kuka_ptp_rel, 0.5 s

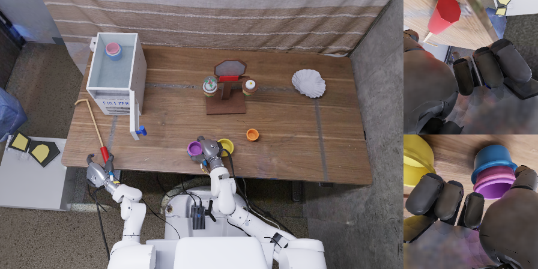R joints -56 -18 -56 -123 -76 -55 32, 442 64 58, 16 39 -91, -94 35 -1, 70, tips -58 -125 234, -60 -208 235, -22 -142 136, 2 -144 130, 17 -149 127. L joints 87 10 -8 -119 19 41 44, 405 497 51, 70 7 -71, -10 100 0, 63, tips -79 134 216, -80 209 217, -40 149 120, -16 154 117, 1 158 112. Camera 50 49 1221, 38 0 -93, 2 -100 1

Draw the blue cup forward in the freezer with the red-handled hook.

R: PTP_REL {A1 0.21, A2 0.02, A3 0.12, A4 -0.08, A5 0.08, A6 0.07, A7 0.68}
R: GRIP(84.8)
R: SET_thumb({thumb_x -2.7, thumb_y 7.0, thumb_z -0.6})
R: SET_index({index_x -2.7, index_y -5.6, index_z -0.7})
L: GRIP(62.2)
